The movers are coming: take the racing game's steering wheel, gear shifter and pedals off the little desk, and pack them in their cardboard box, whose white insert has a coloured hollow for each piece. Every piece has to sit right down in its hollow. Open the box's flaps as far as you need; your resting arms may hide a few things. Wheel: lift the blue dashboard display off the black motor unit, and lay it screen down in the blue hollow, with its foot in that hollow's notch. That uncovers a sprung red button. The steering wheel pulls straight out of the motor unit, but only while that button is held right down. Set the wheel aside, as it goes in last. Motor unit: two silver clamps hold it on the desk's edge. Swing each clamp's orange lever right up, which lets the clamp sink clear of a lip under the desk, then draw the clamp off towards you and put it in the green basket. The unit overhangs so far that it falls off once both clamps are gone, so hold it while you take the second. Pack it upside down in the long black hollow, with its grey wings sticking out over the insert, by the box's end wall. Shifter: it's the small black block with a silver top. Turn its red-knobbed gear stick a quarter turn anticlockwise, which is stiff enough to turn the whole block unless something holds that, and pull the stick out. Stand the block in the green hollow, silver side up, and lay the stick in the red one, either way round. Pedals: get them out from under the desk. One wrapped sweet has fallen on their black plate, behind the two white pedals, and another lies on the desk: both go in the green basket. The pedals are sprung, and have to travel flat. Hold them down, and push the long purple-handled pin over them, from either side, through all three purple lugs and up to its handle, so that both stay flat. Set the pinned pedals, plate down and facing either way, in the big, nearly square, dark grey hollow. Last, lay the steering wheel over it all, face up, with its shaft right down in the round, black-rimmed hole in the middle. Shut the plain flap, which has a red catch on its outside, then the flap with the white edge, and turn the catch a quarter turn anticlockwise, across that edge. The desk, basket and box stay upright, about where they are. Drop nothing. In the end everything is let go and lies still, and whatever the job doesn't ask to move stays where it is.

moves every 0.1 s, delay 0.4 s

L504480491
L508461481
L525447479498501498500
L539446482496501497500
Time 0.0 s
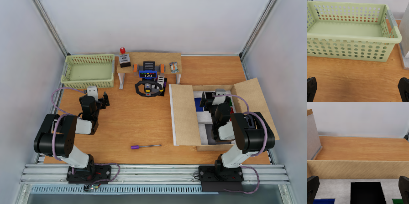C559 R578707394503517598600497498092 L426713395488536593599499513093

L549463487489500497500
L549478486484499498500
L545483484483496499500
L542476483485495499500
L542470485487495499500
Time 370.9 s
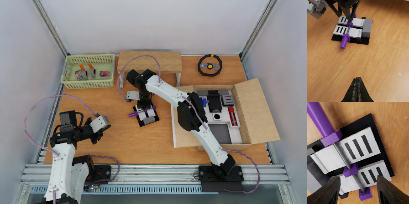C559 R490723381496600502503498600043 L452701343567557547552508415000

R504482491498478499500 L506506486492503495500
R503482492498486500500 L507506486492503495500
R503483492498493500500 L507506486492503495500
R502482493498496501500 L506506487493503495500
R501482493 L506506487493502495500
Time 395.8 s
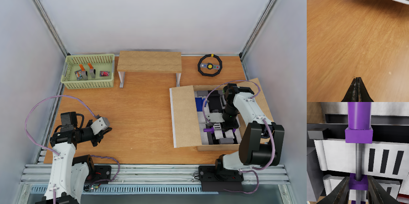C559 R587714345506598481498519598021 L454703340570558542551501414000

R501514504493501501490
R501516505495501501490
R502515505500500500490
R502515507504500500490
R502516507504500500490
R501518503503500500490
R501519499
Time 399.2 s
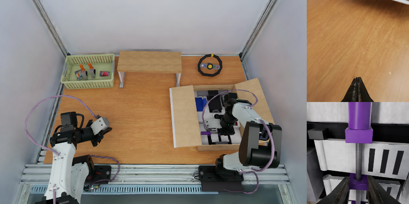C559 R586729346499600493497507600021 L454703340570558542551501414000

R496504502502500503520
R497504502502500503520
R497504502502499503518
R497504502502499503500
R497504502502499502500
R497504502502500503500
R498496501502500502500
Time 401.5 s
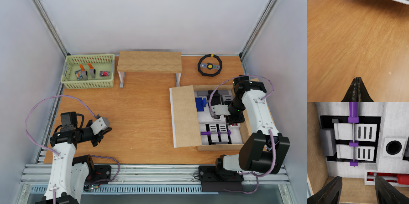C559 R587701350499600496497504600040 L454703340570558542551501414000

R499502503
R498502503
R498502503
R498502503
R499502503
R499507514505501502518 L514503500501504499500
R500511525511502502518 L529506500502507499500
R500515535515503503512 L541509501503509499500
R500515530513502503500 L528507506503502500500
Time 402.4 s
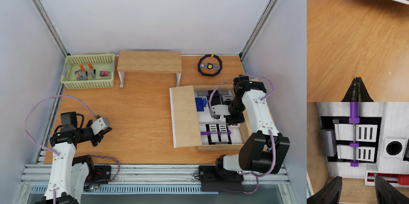C559 R587701350498600496497504600040 L454703340570558542551501414000

R500515534514503503500 L525505515504498498500
R500514538516503503500 L527503519506497497500
R501517544518504503500 L537506516507501497500
R501514536514504503500 L528504515505499497500
R502511541515504503500 L528501519506498495500
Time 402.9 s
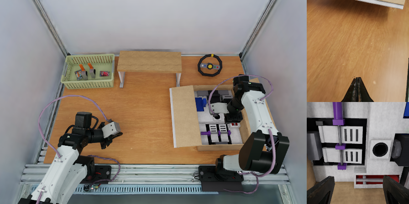C559 R586703357496600507497493600057 L467705336578556530536500407000

R503508546517504503500 L531499521508498493500
R503508552519505504500 L541501517508502492500
R503508542515504503500 L532499515507501493500
R503505544516504504500 L533494518508500490500
R503501548516504504500 L536491518509501488500
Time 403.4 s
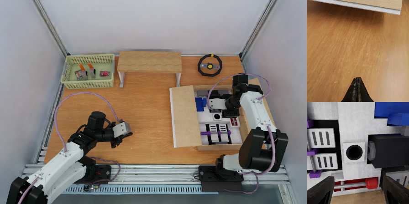C559 R586706368494597522499478597057 L480709337582553523527500404000

R503499555518504504500 L545492516509504486500
R503499546515503503500 L535493513508503489500
R504491550517503503500 L536488515508503486500
R504483556520503503500 L541477517510504482500
R504480564521503504500 L550481515508507481500
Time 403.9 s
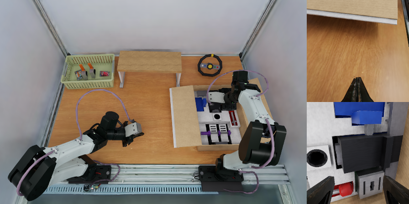C559 R587709381492593535502465594057 L494715337586549513517498401000

R504483553518503503500 L541480513507506483500
R504482552518502503500 L536478513507504483500
R504479553518502503500 L532480511507504483500
R504476561519502503500 L534490509505504485500
R504479551517502503500 L526491508505503488500
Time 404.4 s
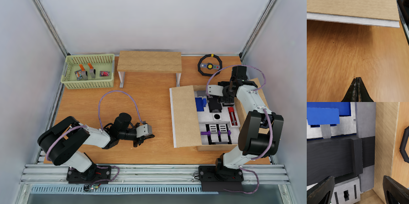C559 R587708396491588547505453588057 L506722337590543505508494400000

R503479550517501503500 L521493508505501490500
R502478550517501503500 L517495509506500490500
R503474559518501503500 L517504509506499492500
R503477550516501503500 L513503507505499493500
R503477549516501503500 L511492508505498493500
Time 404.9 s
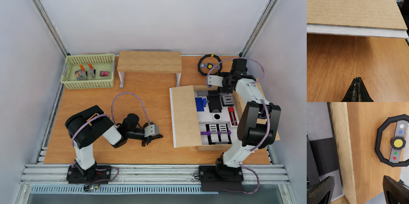C559 R588705409490582557506444582057 L514724338594535500502495400000

R502477550517500503500 L509481510506497492500
R502476554518500503500 L509480511506497493500
R502489549516500503500 L507484510505497494500
R502501540514501503500 L506486509504497495500
R501516530512501503500 L506486509504497495500
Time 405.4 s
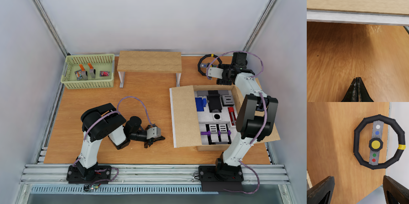C559 R589701423488575565508435576057 L517730338594533499501495400000

R500523525511501502500 L506487509504497496500
R500517519510501502500 L506487509504497496500
R499519518508501502500 L506487509504497496500
R499516520508501502500 L505487509504497496500
R499515521508501502500 L505487509504497496500
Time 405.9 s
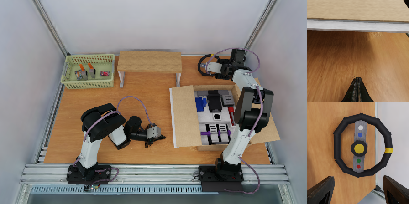C559 R590706434488569571509429570057 L517729338595532499501496400000

R498514521507500502500 L505487509504497496500
R497509521507500501500 L505487509504497496500
R496503521507500501500 L505487509504497496500
R496495520508500501500 L505488509504497496500
R496489522509500501500 L504489508503498496500
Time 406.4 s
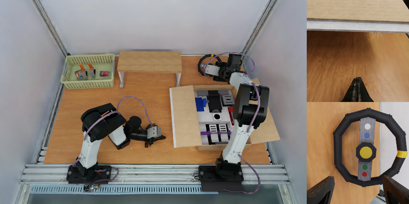C559 R591715437488569572509429570057 L517729338595532499500496400000

R495488523510500501500 L503491505502499497500
R494490524509500501500 L502494503
R494493523508500501500 L501495503
R494494521508500501500 L501495503
R495491518508501501500 L501495502
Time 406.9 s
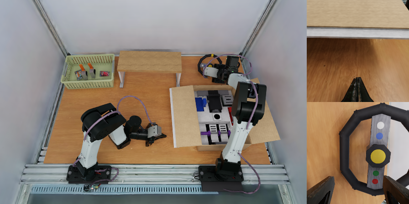C559 R591719439487569571510430570057 L518727340596530501502498400000

R496489516508501501500 L501495502
R497488515508501501500 L501496502
R497488515508501500500 L501496502
R497488515508501500500 L501496502
R497488515508500500500 L501496502
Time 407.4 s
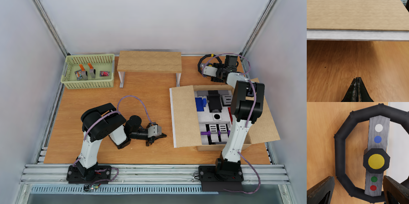C559 R590721441487569571510430570057 L518727340596529501502498400000

R497487515508500500500 L501496502
R497488515508501500500 L500496502
R497488515508501500500 L500496502
R497488515508501500500 L500497502
R498488515508501500500 L500497502
R498488515508501500500 L500497501
R498489514508501500500 L500497501
R499490512507501500500 L500497501
R499490512506501500500 L500497501
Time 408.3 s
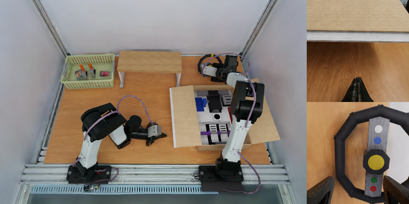C559 R590721442487569571510429570057 L519727340596529501502498400000

R499491511506501500500 L500498501
R499492510506501500500 L500498501
R499493510505500500500
R499493510505500500500
R499493510505500500500
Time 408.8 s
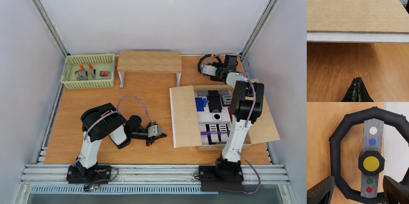C559 R589720443487567573510428569057 L519726340596529501502499400000

R499493509505500500500
R499493509505500500500
R499493508505500500500
R499493508505500500500
R499493507504500500500
R499494507504500500500
R499494507504500500500
R499494507504500500500
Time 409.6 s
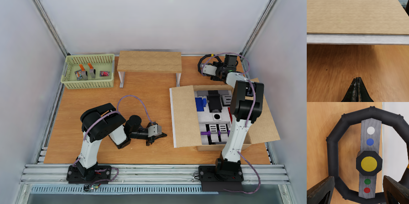C559 R590720444487567573510427568057 L519726340596528502502499400000

R499494507504500500500
R499494507504500500500
R499494507504500500500
R499495506504500500500
R499496504
R499497503
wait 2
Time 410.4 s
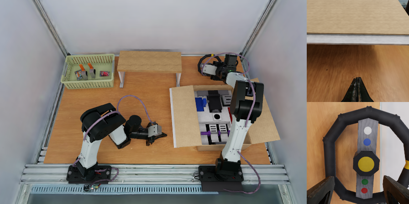C559 R590719445487565575510426566057 L519726340596528502502499400000

hold
R499501502
R498502504
R498503506
R498503508
R499503508
R499502508
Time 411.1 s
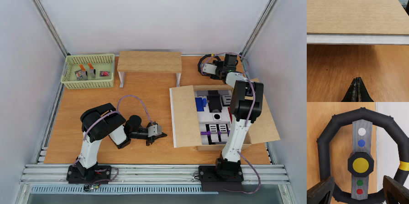C559 R589718446487564576510425565057 L519726340596528502502499400000

R500503507
R500503506500500500500
R500506505
R499507505
R499508507
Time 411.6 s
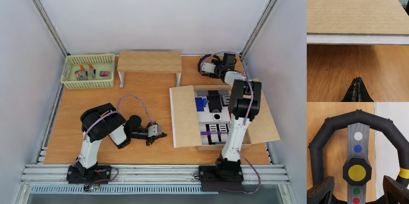C559 R588719449486563577510424564057 L519726340596528502502499400000

R499507508
R499505505
R500505505
R500505505
R500505507500500500500
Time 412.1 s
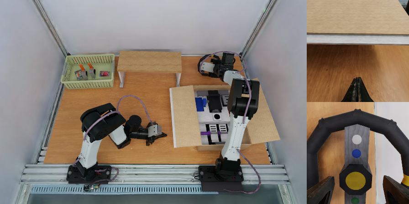C559 R588722452486563577509424564057 L519726340596528502502499400000

R500507506
R501505504
R501502502
hold
hold
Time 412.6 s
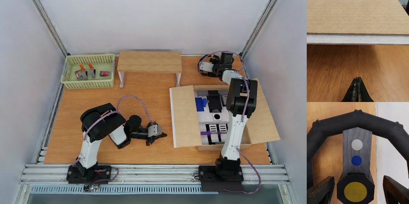C559 R587724455486563576509424564057 L519726340596528502502499400000

hold
hold
hold
R500500499500500500463
R500500499500500500463
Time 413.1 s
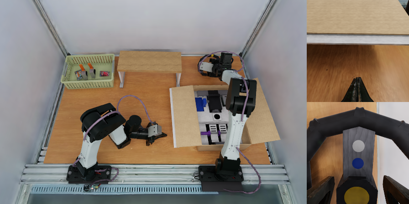C559 R587725455486563576509424564057 L519726340596528502502499400000

R500500499500500500476
R500500499500500500485
R500500499500500500485
R500500499500500500485
hold
hold
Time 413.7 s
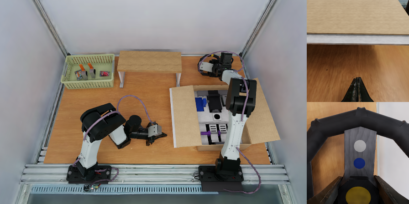C559 R587725455486563576509424564036 L519726340596528502502499400000

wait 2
R500483500
R500466500
R500449498
R500432497
R500414489503500499490
R500421492505500499490
R500418485505500499490
R500431479502503502490
R499443470498506505490
R499455466495511509490
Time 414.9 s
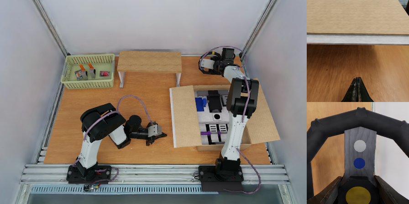C559 R587713453485566574510427567036 L519726340596528502502499400000

R499466463492515513490
R499481460489518515490
R499492458486520516490
R499495457485521516490
R499492456486521516490
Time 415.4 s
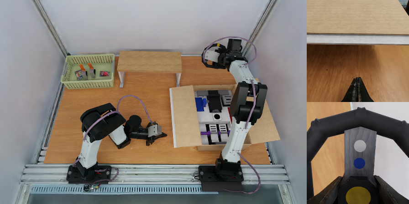C559 R587695446486565575519428567036 L519726340596528502502499400000

R500489456488522516490
R500488454488523515490
R500489454488524514490
R500491454488524514490
R500494452487524514490
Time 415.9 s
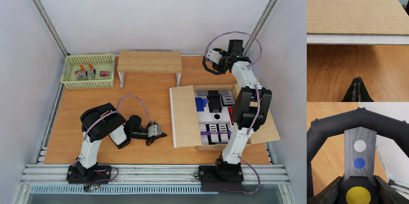C559 R586695433489575565547446570036 L519726340596528502502499400000

R500496451487524513490
R501496450487525512490
R500496449487525512490
R501497448487526511490
R501497447487526510490
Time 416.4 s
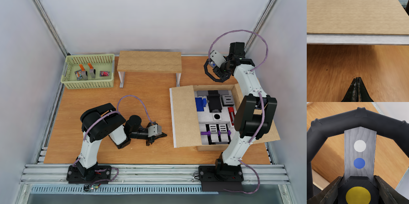C559 R585693418492582557572465560036 L519726340596528502502499400000

R502499446487526509490
R502500446487526509490
R502501445487527508490
R503502444487527508490
R503503443487528507490
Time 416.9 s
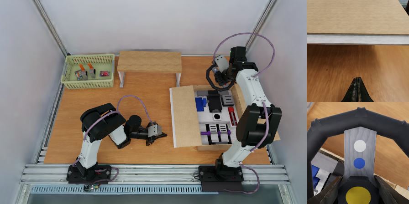C559 R585692403496588548590483540036 L519726340596528502502499400000

R503503442487528506490
R504504442487528505490
R504504443487527504490
R504504455489521503490
R504509460490518502490
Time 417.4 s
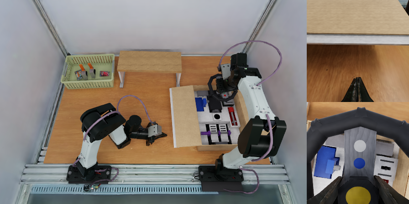C559 R585691386499592538599497511036 L519726340596528502502499400000

R504513465491515501490
R504515467491513500490
R504514474493509499490
R504513482495505498490
R504514485496503498490
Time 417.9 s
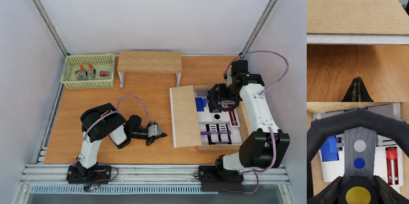C559 R584693374501595530599503487036 L519726340596528502502499400000

R504512489497502498490
R504510493499501497490
R504508495
R504509495
R504507494
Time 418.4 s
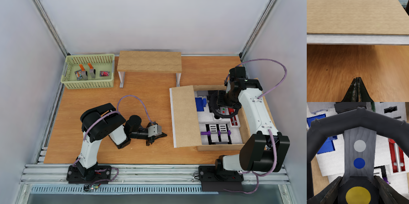C559 R584698368502597524598504479036 L519726340596528502502499400000

R504504495
R504501495
R504499495
R504500494
R504500493
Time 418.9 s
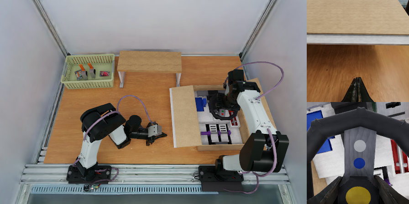C559 R584701368502597524598503479036 L519726340596528502502499400000

R504500493
R504500493
R504500493499501497490
R504500493499501497490
R503500494
R503501494
R502501494
R502501494
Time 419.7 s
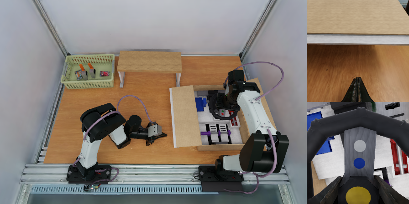C559 R585701368503597525598503479036 L519726340596528502502499400000

R502501494
R503501494
R503501494
R503501495
R503501495
R503501495
R503501495
R502506495
R502511495
R501514497500500499490
R501509500
R500506503
R500505504503500499490
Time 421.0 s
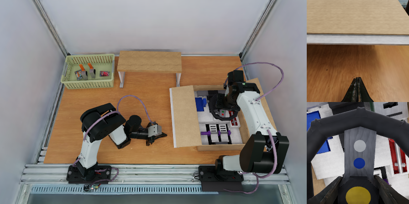C559 R585702367504597524598502478036 L519726340596528502502499400000

R500507503
R500509501
R500508502502500499490
R500505503
R500502502
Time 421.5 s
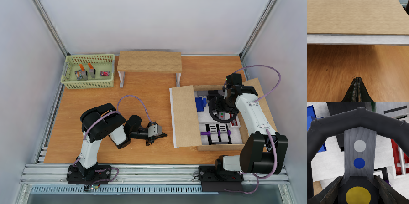C559 R585706367504597524598501478036 L519726340596528502502499400000

R501499502
R501499502
hold
hold
R501502500
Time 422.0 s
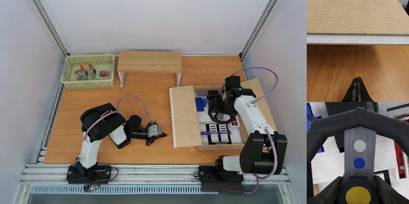C559 R585709367504597525598501478036 L519726340596528502502499400000

R501504499499500500490
R501506499498500500490
R501507499497500500490
R501509499496500500490
R501511499495500500490
R501514499496500500490
R501515500
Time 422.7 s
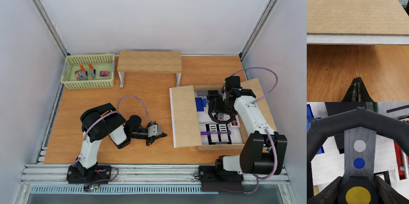C559 R585709367504597525598501478036 L519726340596528502502499400000

R501516500499500500490
R500516501500500500490
R500517501
R500516501
R500515501
R500515501
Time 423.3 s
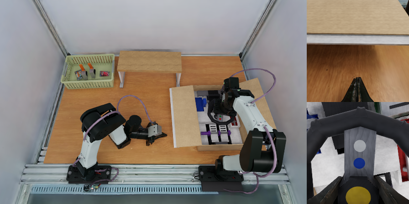C559 R585713367505597524598501478036 L519726340596528502502499400000

R500515502
R500515502
R500513501
R500510501
R500507500
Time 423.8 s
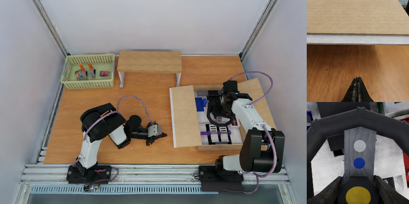C559 R585717367505597525598501478036 L519726340596528502502499400000

R500506500
R500506500
R500506499
R500506499
R500506499
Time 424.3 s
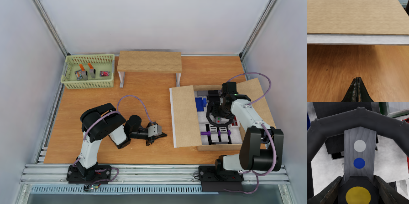C559 R585719367505597525598501478036 L519726340596528502502499400000

R500506499
R500506499
R500505499
R500504499
R500503499
R500503499
R500503499
R500503499
R500503499
R500503499
R500503499
R500502499
R500502499
R500502499
R500502499499500500518
R500502499499500500518
R500502499499500500516
hold
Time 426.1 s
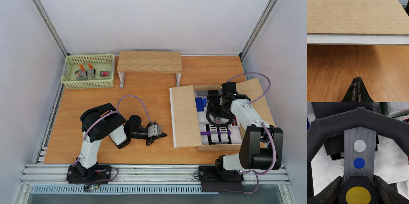C559 R585719367505597525598501478036 L519726340596528502502499400000

R500497499
R500497499
R499486496
R499475493
R498464490
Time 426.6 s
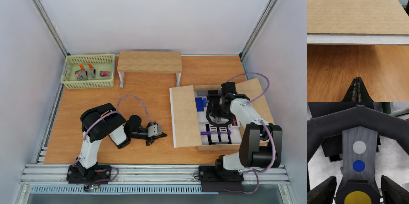C559 R585721367505597523598501478052 L519726340596528502502499400000

R498454490
R497449490
R497449487
R509452482500498498500
R522452479501496497500
R534458478502494495500
R541463479502492495500
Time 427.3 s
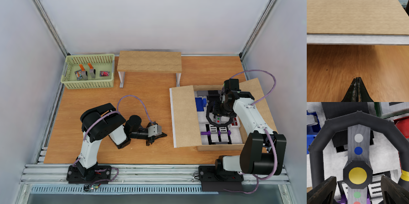C559 R585709365505597525598501478052 L519726340596528502502499400000

R539468481503489495500
R537473483503486495500
R537475485504485495500
R536476487506484494500
R537481489507484494539
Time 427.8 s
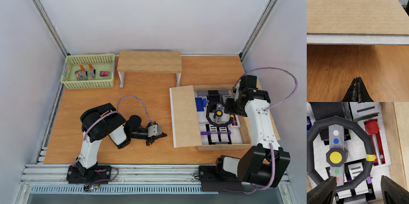C559 R598697360510596528598496478052 L519726340596528502502499400000

R536485490507483494539
R535487493508484493525
R525488499508485494500
R521491503508486494500
R517495505507487496500
